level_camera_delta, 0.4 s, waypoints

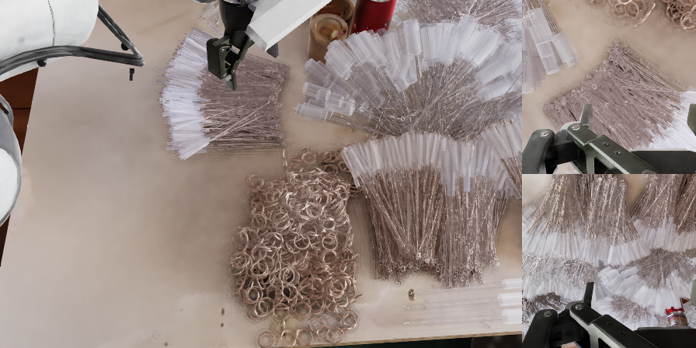R 443 501 354, 1 89 46, -100 3 -2, 88. L -10 719 647, 7 100 -3, -70 3 -71, 88. Camera 890, 0 85 53, 100 0 0

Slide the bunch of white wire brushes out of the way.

L536596480500495502500
